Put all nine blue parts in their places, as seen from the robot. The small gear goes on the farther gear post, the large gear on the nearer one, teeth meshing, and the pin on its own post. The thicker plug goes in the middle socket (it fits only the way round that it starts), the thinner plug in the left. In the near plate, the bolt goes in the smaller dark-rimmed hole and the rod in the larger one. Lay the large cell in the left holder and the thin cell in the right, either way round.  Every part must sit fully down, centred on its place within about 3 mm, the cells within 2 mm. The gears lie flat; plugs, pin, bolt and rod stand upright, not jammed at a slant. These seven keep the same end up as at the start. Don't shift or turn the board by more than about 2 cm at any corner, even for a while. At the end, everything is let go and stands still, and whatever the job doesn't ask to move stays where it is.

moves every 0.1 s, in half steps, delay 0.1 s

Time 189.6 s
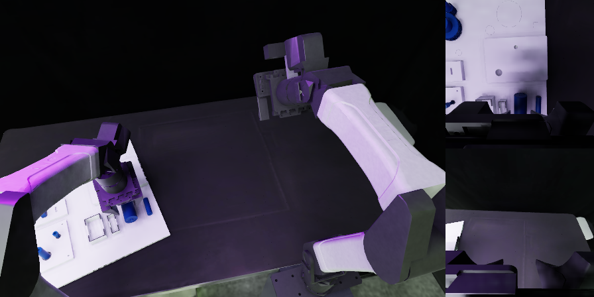C551 R531626382480568571597502526073 L440671340490596525591498542046

L495526503
L496524501
L497522497
L497522497
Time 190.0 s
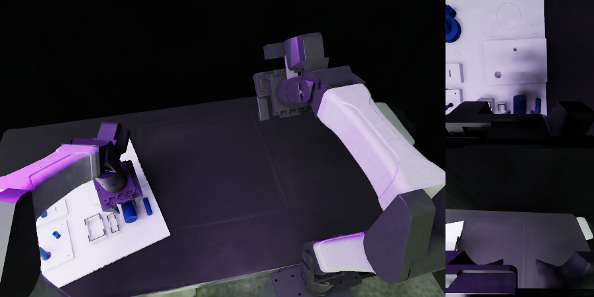C551 R531626382480568571597502526073 L440671341490596526591498542046

L497522495
L497522495
L495520494
L497514495
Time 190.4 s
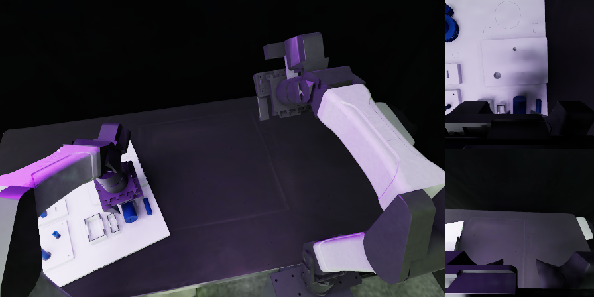C551 R531626382480568571597502526073 L439673341490596525591499542046

L499506498
hold
hold
hold
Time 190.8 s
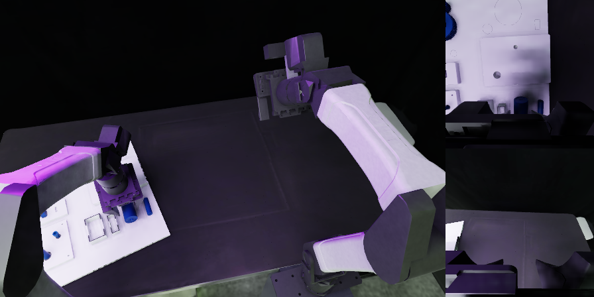C551 R531626382480568571597502526073 L439674341490596524591499542046

hold
L501500498500500500473
L500498500500500500473
L500498500500500500485
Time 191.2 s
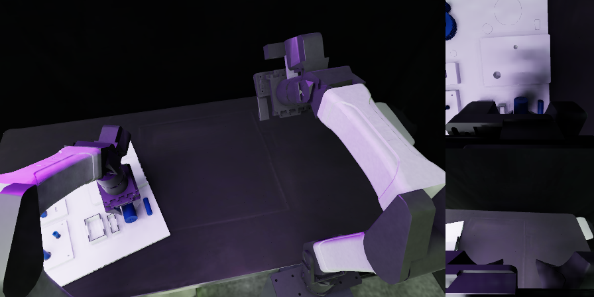C551 R531626382480568571597502526073 L439674340490596524591499542029

L500498500500500500491
L500498500500500500491
L500498500500500500491
L500482506502500501490
L500466513506500500490
L498450506502500499490
L498436499500500500490
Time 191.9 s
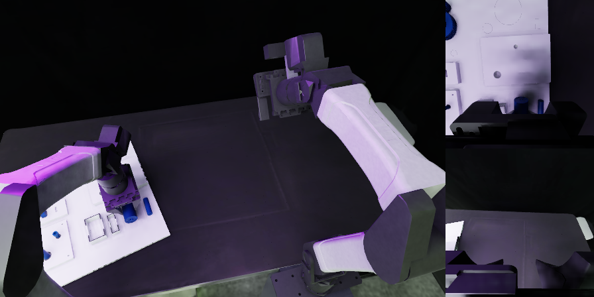C551 R531626382480568571597502526073 L439673340490597524591499542029

L483432488
L466434475500498500490
L443452460498496499490
L433468453496494499490
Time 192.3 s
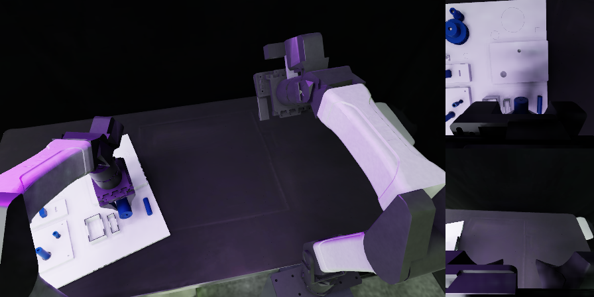C551 R531626382480568571597502526073 L435666339490597523590499544029

L453480463
L460492459
L466496461494504498490
L465494462
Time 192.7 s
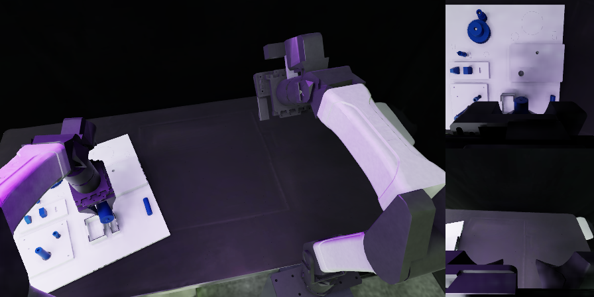C551 R531626382480568571597502526073 L427664334490597522589499546029

L464492468498500499490
L478492477
L489500482
L494504486
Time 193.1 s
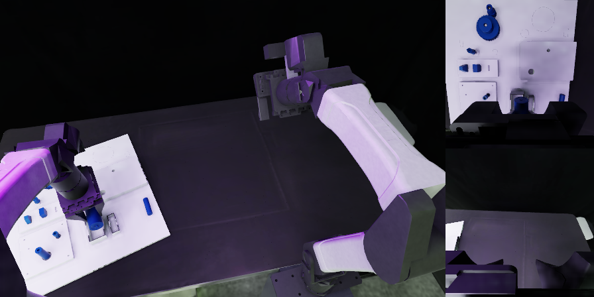C551 R531626382480568571597502526073 L422664330490597520588499547029

L493508488
L492508493
L492506500
L491504502
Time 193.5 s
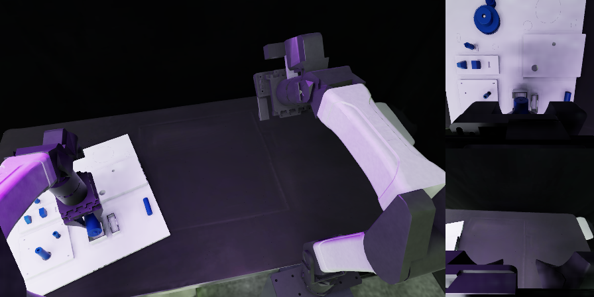C551 R531626382480568571597502526073 L421667328491598518589500546029

L491502503506500502490
L492498506506500502490
L494496507506500502490
L496494507
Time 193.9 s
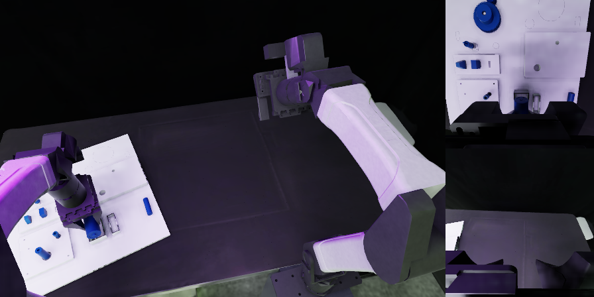C551 R531626382480568571597502526073 L421668327491598518589500546029

L496494505
L497496503
L497496503
L497494503
L498494501
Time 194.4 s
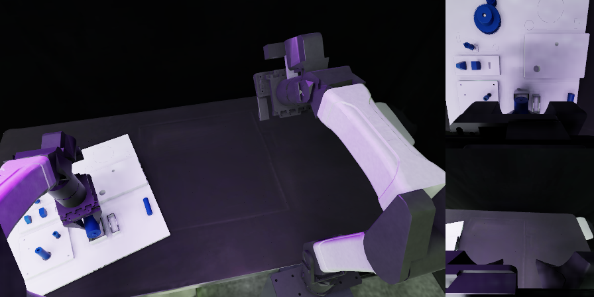C551 R531626382480568571597502526073 L420668328491598519589500546029

L499496502
hold
hold
hold
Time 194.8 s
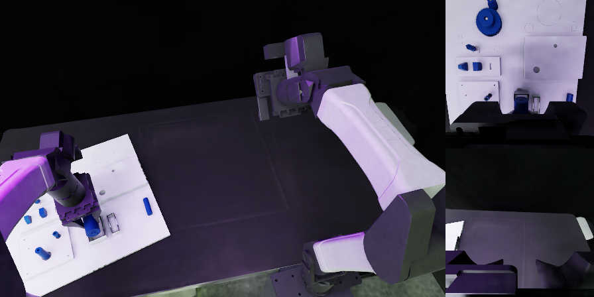C551 R531626382480568571597502526073 L420668328490597520589499546029

hold
L501506498498498499490
L501510498494498498490
L500514500492498498490
L500516500492498498490
L499518504492500498490
L498516506494500498490
L498512508
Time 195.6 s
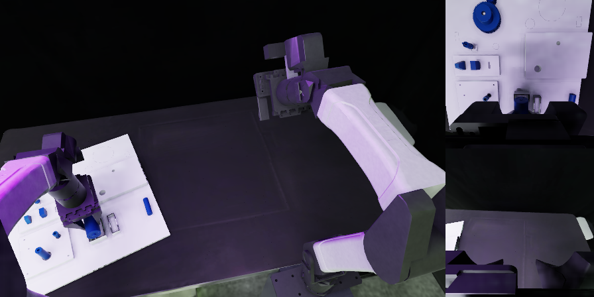C551 R531626382480568571597502526073 L420670328491598517589500546029

L498508508
L498506506
L498504506
L498504506
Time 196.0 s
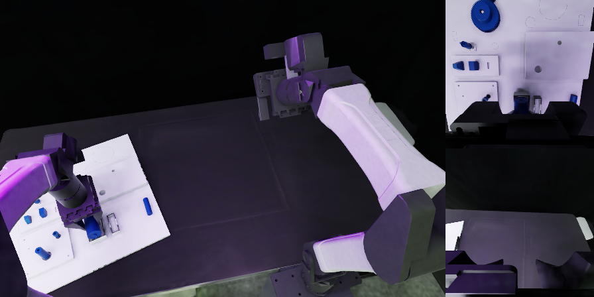C551 R531626382480568571597502526073 L420670328491598517589500546029

L499504504
L498500506
L500496506
L500496506
